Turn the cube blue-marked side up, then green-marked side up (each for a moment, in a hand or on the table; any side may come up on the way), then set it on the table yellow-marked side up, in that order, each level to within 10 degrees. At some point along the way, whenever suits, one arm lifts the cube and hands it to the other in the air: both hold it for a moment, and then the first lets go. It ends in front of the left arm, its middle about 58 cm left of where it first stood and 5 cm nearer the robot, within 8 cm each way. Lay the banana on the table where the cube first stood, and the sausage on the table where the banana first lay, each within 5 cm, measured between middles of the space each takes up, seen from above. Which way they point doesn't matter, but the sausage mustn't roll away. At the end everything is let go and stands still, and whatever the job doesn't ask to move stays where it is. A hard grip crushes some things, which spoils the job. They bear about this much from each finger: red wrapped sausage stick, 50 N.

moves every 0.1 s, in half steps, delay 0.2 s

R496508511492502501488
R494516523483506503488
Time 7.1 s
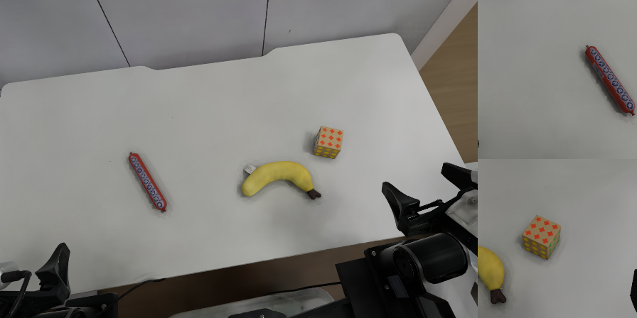C567 R572615294475555580595499530100 L425614262488559580598494518100

R484536552464512506494
R478552577452518507500
R472566597440526507500
R470574608436530504500
R467576614436534502500
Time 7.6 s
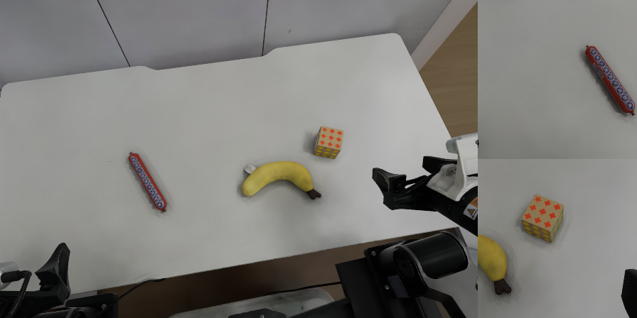C567 R569624303480576562597508521089 L425614262488559580598494518100

R466576618439536499500
R468582616442538495500
R471588615443536491500
R474584599451532491500
R481578582457526490500
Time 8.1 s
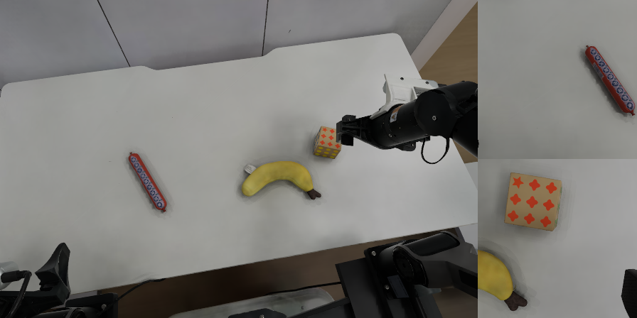C567 R561641326492597522599510489089 L425614262488559580598494518100

R488560553467520490500
R494544531475514491500
R500522512487508495500
R504508503492504497500
R504502499
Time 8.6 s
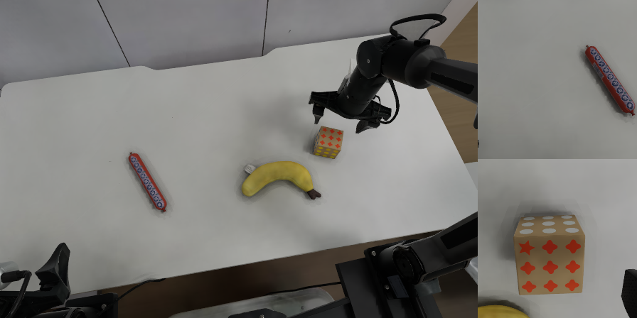C567 R557654339499600501597501475089 L425614262488559580598494518100

R505500497
R505500497
R505500497
R505500497
R504500499
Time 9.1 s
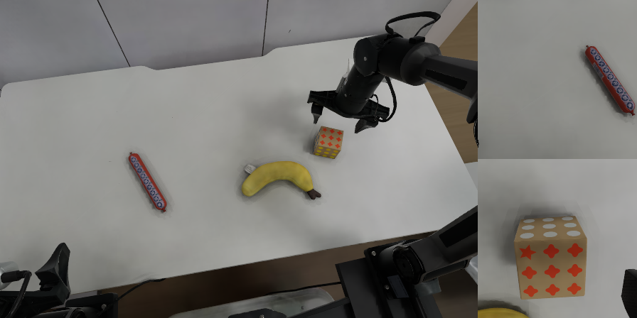C567 R557654339499600500597501474089 L425614262488559580598494518100

hold
hold
hold
R502516500
R500532502
R502558502
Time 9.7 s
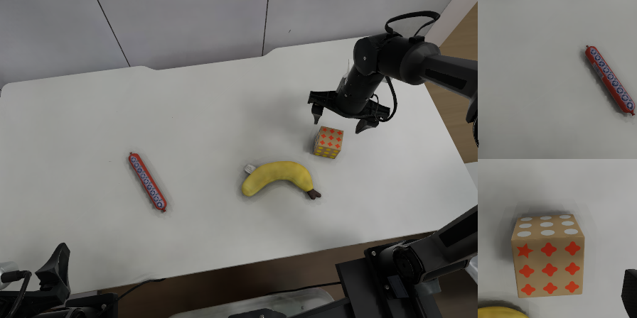C567 R557654338500600499597500475089 L425614262488559580598494518100

R504580501
R504578501502498500500
R504570501
R504548503
R502534502
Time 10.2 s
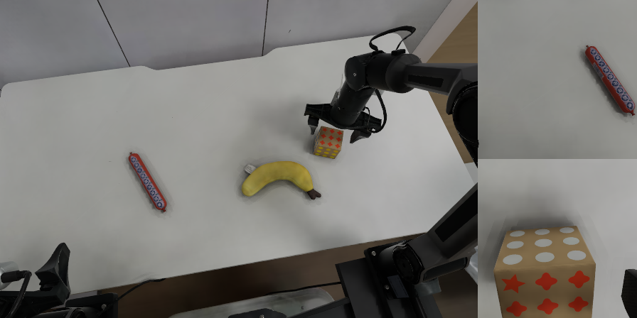C567 R558668338501600497597499475089 L425614262488559580598494518100

R499514504502500500460
R497500506504500501460
R499496506504500501460
R497496506504500501460
R497496504504500501460 L505500505503504496488
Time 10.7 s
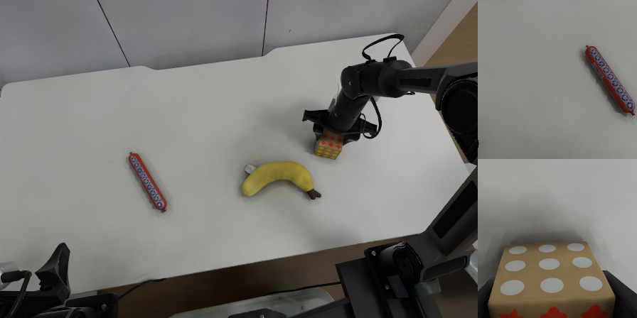C567 R558671338501600498597499475055 L425614262488559580598494518100

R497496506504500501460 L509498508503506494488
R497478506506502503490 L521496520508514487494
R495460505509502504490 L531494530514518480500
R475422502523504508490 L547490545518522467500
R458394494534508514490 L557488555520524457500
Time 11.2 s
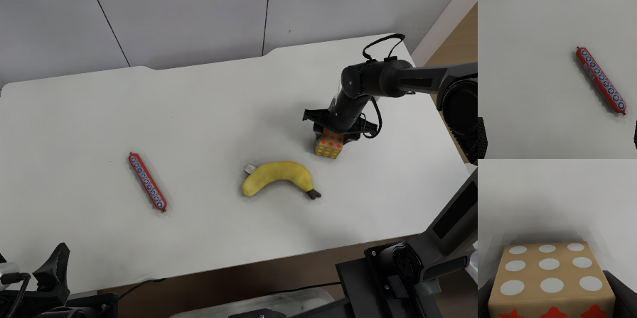C567 R557669339500600500597500474055 L427614264497556583599489511089

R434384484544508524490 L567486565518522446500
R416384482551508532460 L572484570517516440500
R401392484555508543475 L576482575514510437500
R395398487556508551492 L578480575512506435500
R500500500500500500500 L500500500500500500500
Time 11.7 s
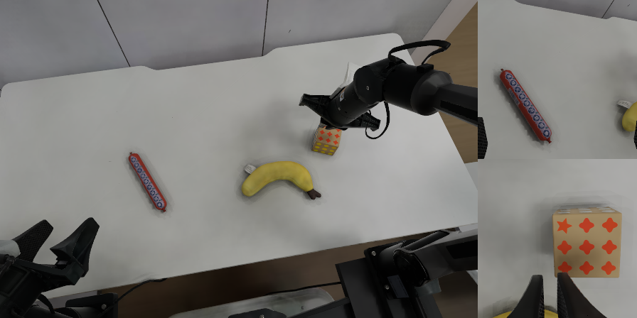C567 R545646337485594530593524472000 L440613277527542587589455494089

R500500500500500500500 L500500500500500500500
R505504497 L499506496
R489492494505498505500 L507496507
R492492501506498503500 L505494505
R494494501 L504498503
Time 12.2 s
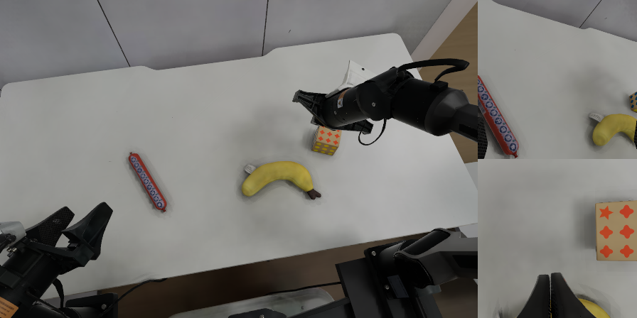C567 R541643336480591536591531472000 L443612280530539587585449493089

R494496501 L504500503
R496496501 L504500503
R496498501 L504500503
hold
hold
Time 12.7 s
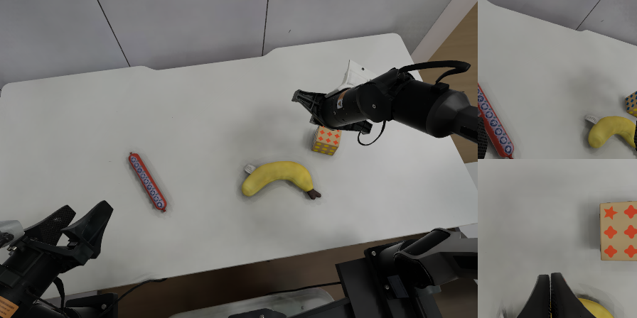C567 R541642336480590537591532473000 L443612280531539587585447493089

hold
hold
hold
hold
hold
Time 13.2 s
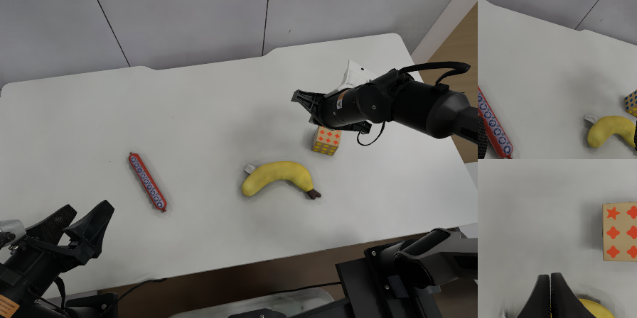C567 R540642336479590538591532473000 L444612280531539587585447493089

R511502504493500495540
R521504510488498490540
R547516521470496476540
R570530529453496467540
R578546529445496467540
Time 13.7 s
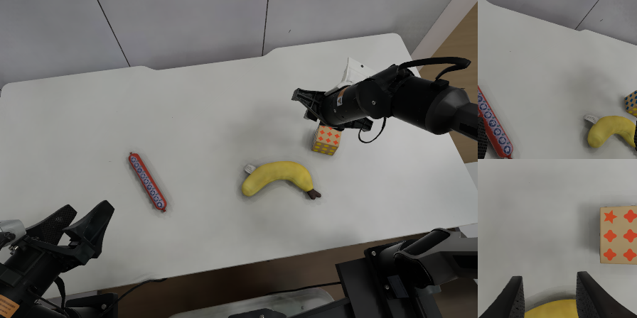C567 R544643339486594530594523473052 L444612280531539587585447493089

R575554522444496473527
R557550513456498484510
R540542505467500492500
R521524498480500496500
R509512496488502500500
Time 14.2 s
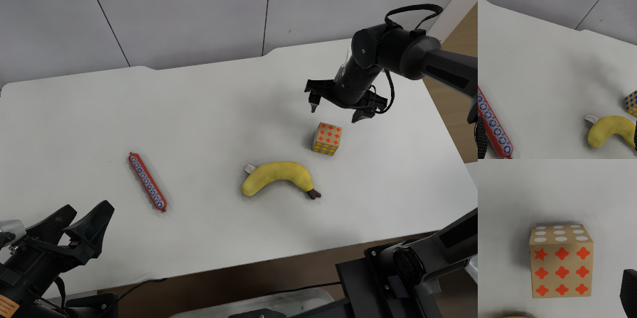C567 R556652345500600504596501473087 L444612280531539587585447493089

R503504492492502501500
R503502494494504501500
R503502494494504501500
R503502494494504501500
R501502496
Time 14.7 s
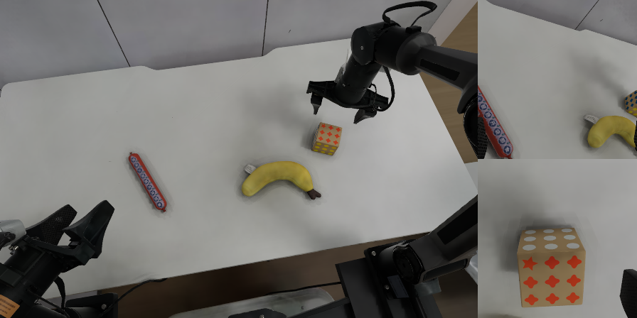C567 R557652344501600501596500473087 L444612280531539587585447493089

hold
hold
hold
hold
R501516496
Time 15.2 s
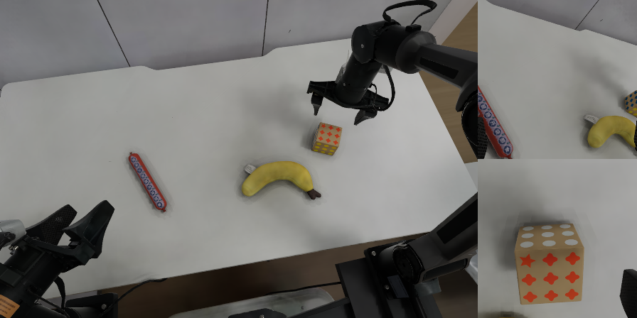C567 R557653343501600499596499472087 L444612280531539587585447493089

R500532490
R499562486
R497586485
R496584489
R495574495502502500500
R496550499
R496536501
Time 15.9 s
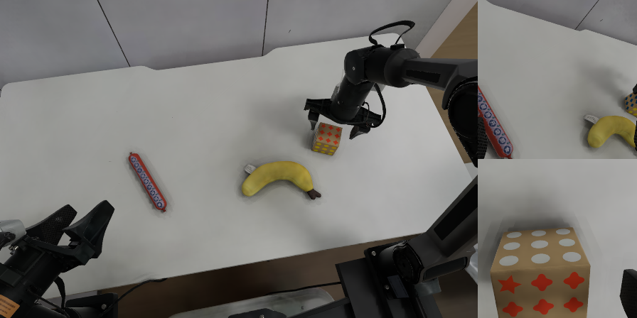C567 R558667340501600497596498472087 L444612280531539587585447493089

R497514504504500501460
R497500506506498501460
R497498504504498501460
R497498504504498501460
R496498501504500501460 L502498502500500498500
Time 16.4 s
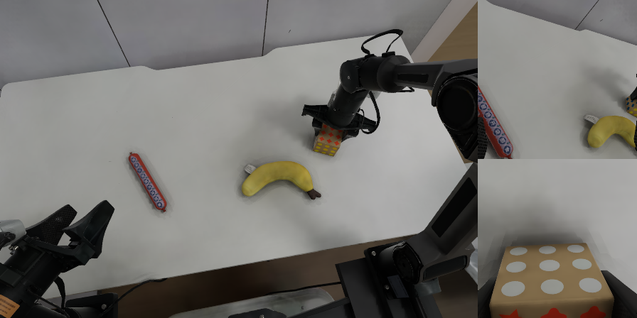C567 R557670340501600497596499471055 L444612280531539587585447493089

R496498501504500501460 L505498507501500494500
R494480501506500501490 L514496513502500488500
R493462503510502502490 L519496518501502482500
R476424500523504508490 L527492527502502476500
R458396494534506514490 L537490533504502468500
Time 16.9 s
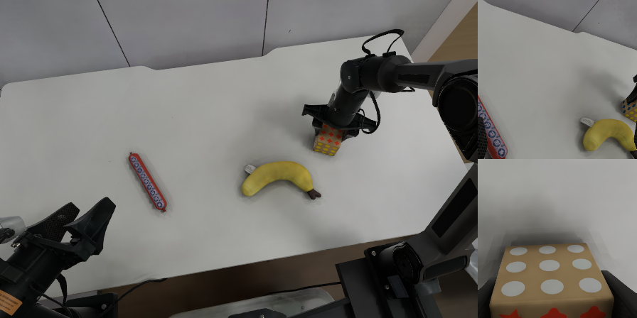C567 R557668341500600499596500471055 L445612282533537587583444493089

R431382487547508523490 L543486541505502460500
R415380484555508533490 L548484546504502456500
R401388486557508543490 L552482548503502452500
R397394485558508549490 L554480549501502449500
R391400486554506559490 L554480549502502447500
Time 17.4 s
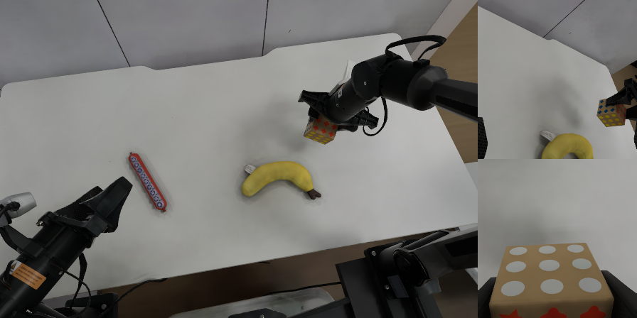C567 R545646338486594529592523470055 L454611290542527587565425492089

R389402485551504564490 L554478551500502445500
R389404485546500570490 L554478549498504445500
R385404483541500577490 L559478545498508447500
R387404483536498580490 L554480540499510451500
R390404482531496585490 L550476540501508453500
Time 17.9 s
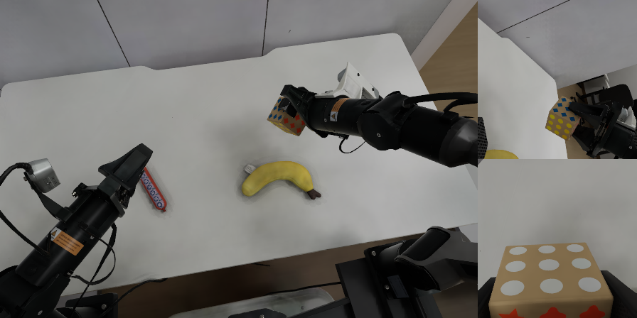C567 R522630334452567557572567482055 L464609301549513586534406495089

R388404477524490588490 L544472535499508459500
R385408473522484588490 L539472532501508464500
R397418473516482578490 L534474525502508470500
R411426473513482572490 L529478520500508476500
R435440478510486555490 L522480514501506482500
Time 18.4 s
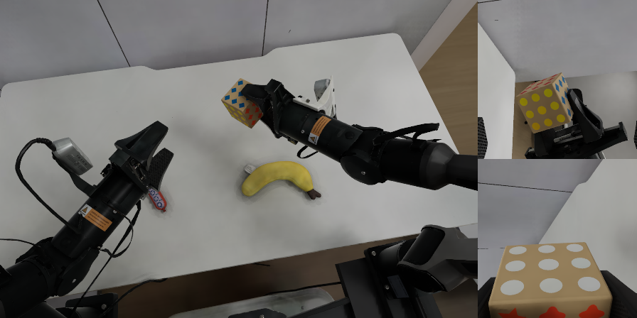C567 R499614331424519562520598495055 L472609309553502585506400499089

R453452481506488542490 L519482510502504488500
R472464487505492525490 L513484506503504492500
R485470493505494515490 L509486504503504496500
R489474492506496509490 L508486501
R491478492507496507490 L508488499
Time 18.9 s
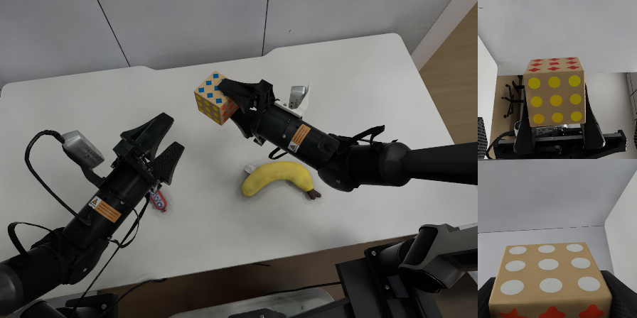C567 R492609329419503559502600497055 L474608311555500584500400500089

R491478494507496507490 L506488501
R493478495507496507490 L506490501
R493482495505498505490 L504492501
R495490495 L504494499
R496496497 L502498500
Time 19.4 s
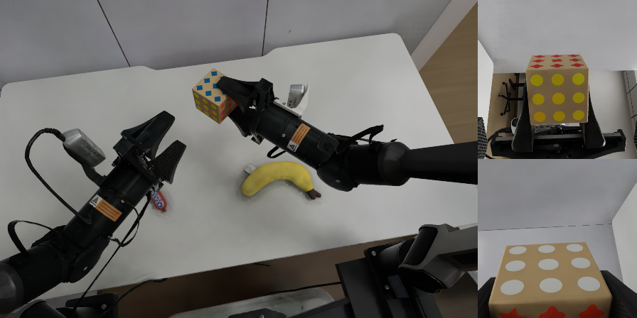C567 R491607329418500558499600499055 L475607311556499583499400499089

hold
hold
hold
hold
L506498511
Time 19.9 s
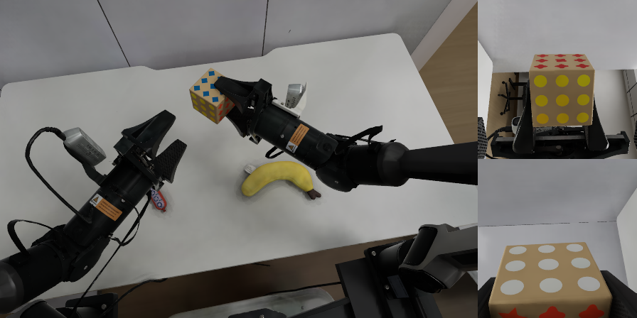C567 R491607328418499557499600500055 L475607311556499583499400499089

L512496523
L527498544
L536502558498498502500
L542504561
L540506558497498504500
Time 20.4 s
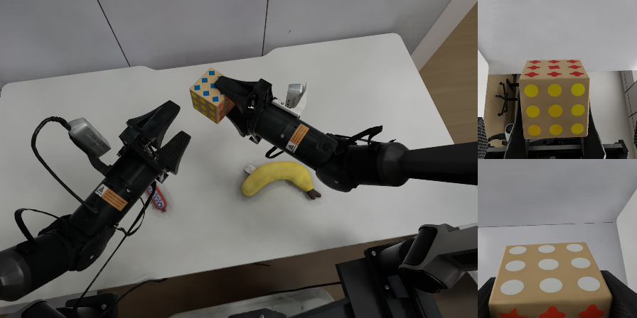C567 R491607328418499557499600500055 L480605318556498583499400498089

L532510549
L525514539497498506500
L518514526
L513512519
L507508507
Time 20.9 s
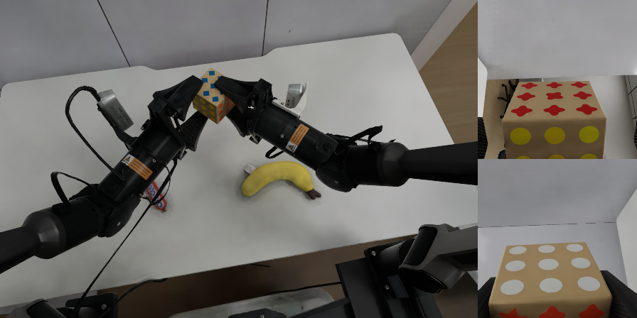C567 R491607328418499557499600500055 L485605327555499583500400499089

L504502501500500500500
L502502498500500500460
L500502498500500500460
L500502498500500500460
L502502498500500498460
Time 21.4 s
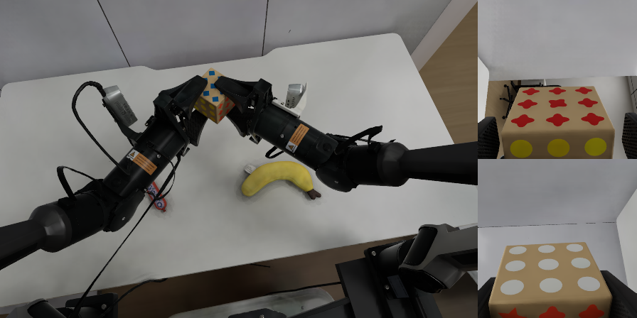C567 R491606328418499557499600500055 L486606328555500583501400499056

L500502498500500498460
L500500498500500498460
L502500498
hold
hold
hold
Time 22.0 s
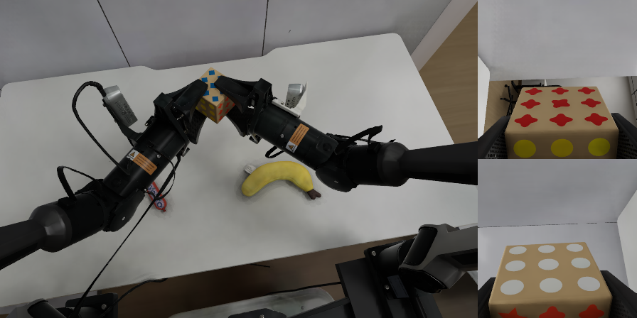C567 R491606328418499557499600500055 L486606328555500583501400499055

R500500500500500500527
R500500500500498500527
R500500500500500500522
L496502501
L496502501
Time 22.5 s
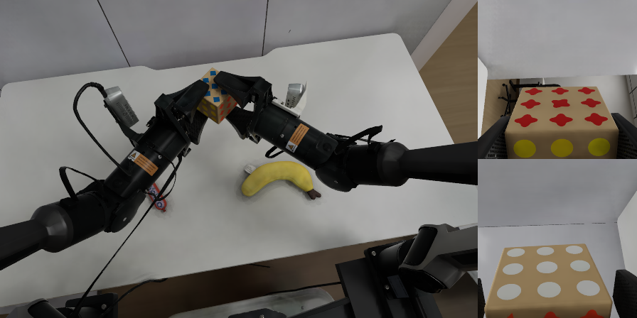C567 R491606328418499557499600500081 L486606327556499583500400499055

L496502501
L495502503
R516504489501500492500 L479502504504494509490
R530508479505500487500 L462504505509490518490
R550528471516500458500 L437504509526482547490
R561546465527498434500 L416498513542476571490
R561564467537492411500 L410496516555474598490
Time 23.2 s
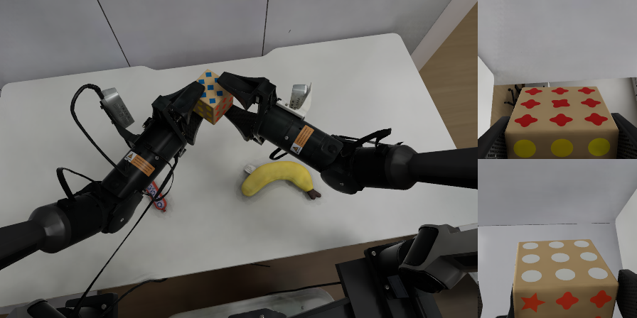C567 R494606326418502558505600503081 L482607328552501585510401495055

R560576471541486398500 L412496516558472613490
R555582478540478394500 L418494515559474623490
R552584481538472391500 L424492514556476626490
R547578486536462395500 L428492513551476630490
R543574488533454396500 L430494514547476631490
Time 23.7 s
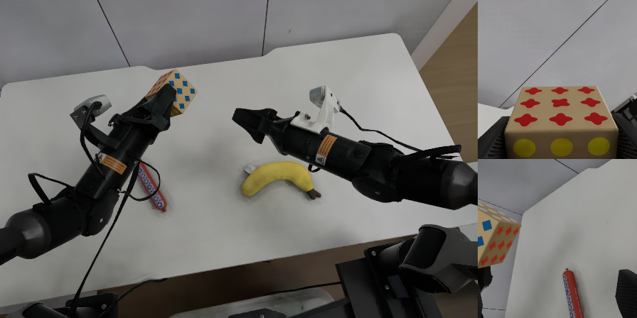C567 R507622320427544553566567535081 L463609332536501593582452469055

R540568493525454407500 L432494514543476632490
R532552494517460432500 L455492510528484589490
R530558491513454431500 L455494510526484590490
R530566491508444426500 L451496511526482602490
R536574492507434416500 L443496514530480626490
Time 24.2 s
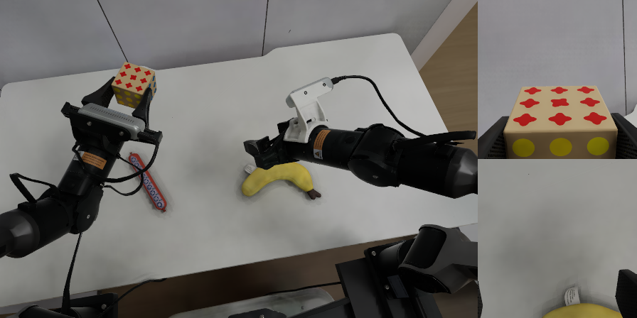C567 R513632318443570543574522563081 L453609334526501597594523475055

R538576493504422415500 L440500515526478633490
R538576491497420418500 L440502515522478634490
R540576493490414425500 L448502515518480623490
R540574493483412430500 L455500514514482610490
R538566493479418439500 L465496512509486581490
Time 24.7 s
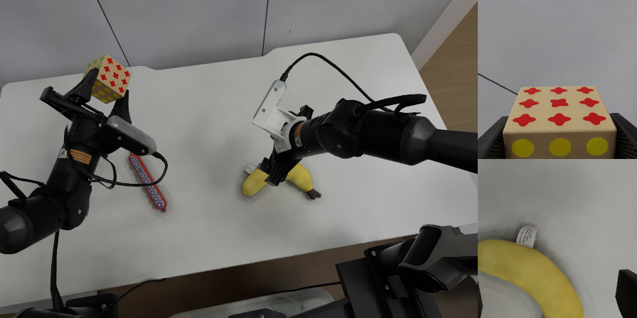C567 R520647318475595519526488596081 L440610337512502599531595494055

R532556492475428449500 L474492509507490558490
R528540493478448463500 L484490509507494530490
R525528495482462474500 L490490508504498513490
R521516494488480486500 L495490507
R515508495494490491500 L499488506
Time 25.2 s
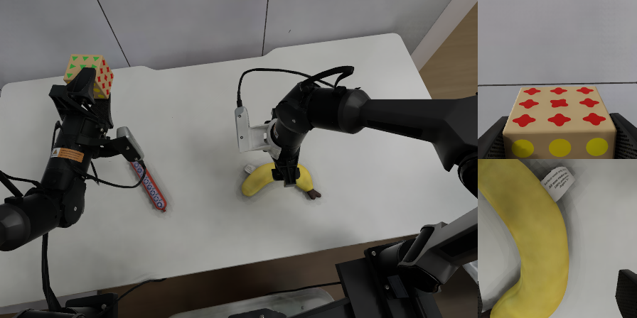C567 R523656318497600501482499598081 L436611338507502600499600498055

R513504494495498493500 L501490504
R513502496497500495500 L501490504
R511502496 L501492504
R511502494497500495500 L502494502
R511502496
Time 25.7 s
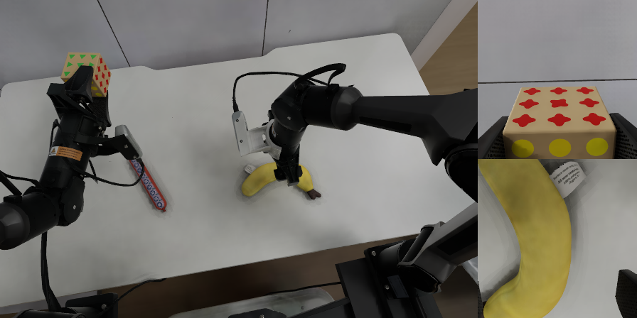C567 R524657318498600499479500598081 L436610338507501600500600499055

R509502498
R506502499
R504502499
hold
hold
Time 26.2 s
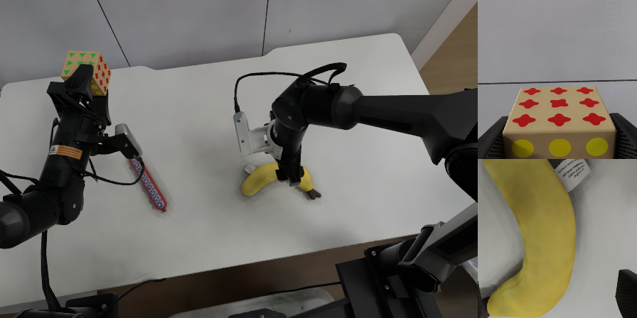C567 R525657318499600498479502598081 L436610338507501600499600499055

hold
R502518500500504498500 L495506493492500501490
R502532502500508500500 L492514486482498499490
R499560504500510500500 L485534471460496499490
R497580506502512502500 L480552456442494497490
R497578508504510503500 L474570442426492494490
R497568508504508503500 L471578436416490493490
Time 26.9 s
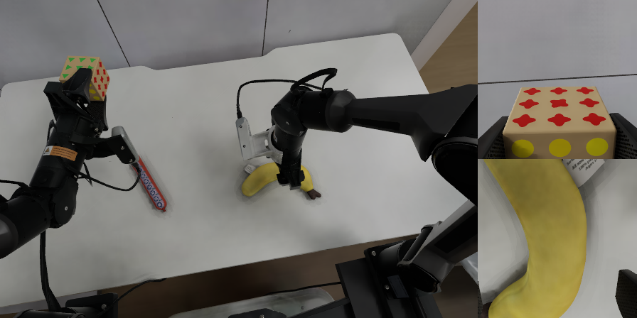C567 R527665317502600496482504598081 L434612334506518598499598482055

R495546507504506503482 L470580429414486492490
R493532507503504505482 L469580425412484492490
R490512508503504505483 L470580423412484492490
R488498508503502505492 L471580424412484490490
R488494508503502505460 L476582422412482490490
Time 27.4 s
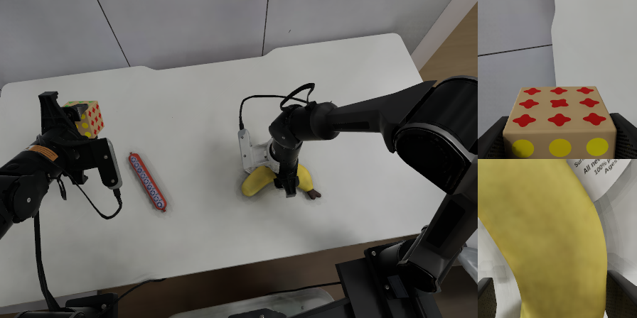C567 R527675317503600496485504599060 L428626321499569573506572431055

R488494508503502505460 L476588420412480490490
R488494508503502505460 L476594420413478488490
R488494508503502505464 L474596420413478488490
R488474508503502505464 L481610436428482491490
R490452508503502505464 L489622449445486492490
